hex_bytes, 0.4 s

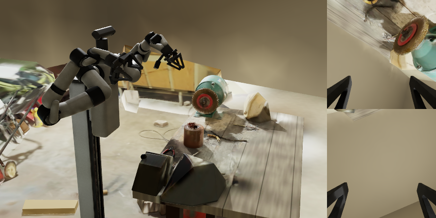R -118 396 1528, 87 38 -31, 44 -31 85, 89. L 90 470 1930, 65 74 -16, -17 35 92, 76. Camera 819, 0 34 94, 100 0 0

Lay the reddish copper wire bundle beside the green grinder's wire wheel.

8008008008008008000209D858FB3354CB415F84E1
